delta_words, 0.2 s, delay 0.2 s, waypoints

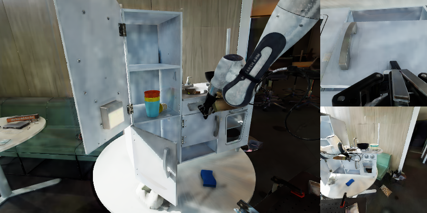R 227 328 798, -13 88 45, -95 1 -30, 0. Camera 218, -1 31 95, 100 3 0

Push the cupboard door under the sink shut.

R away 9 ccw 1 close 1
